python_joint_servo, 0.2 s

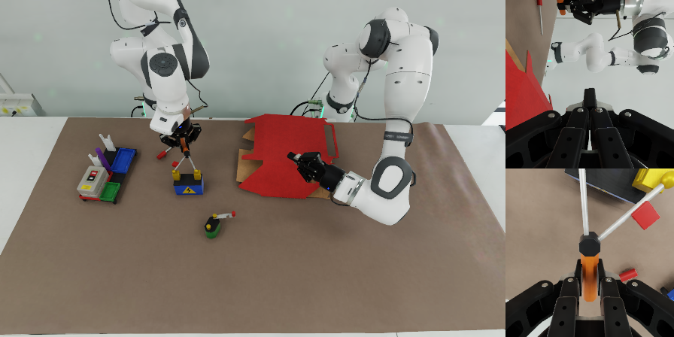R joints 7 -17 15 -143 7 123 -4, 384 -238 109, -7 0 -100, 37 -93 -3, 18. L joints 0 35 -11 -95 -64 69 42, 484 110 188, -61 -80 0, 1 0 100, 1. Camera 1059 -56 891, -60 5 -80, 3 100 4
right.servo_j([0.117, -0.298, 0.267, -2.490, 0.124, 2.150, -0.072])
right.gripper.move(0.018)
left.servo_j([-0.005, 0.605, -0.195, -1.655, -1.116, 1.213, 0.728])
left.gripper.move(0.001)

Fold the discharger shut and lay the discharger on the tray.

right.servo_j([0.117, -0.302, 0.267, -2.472, 0.121, 2.126, -0.071])
right.gripper.move(0.000)
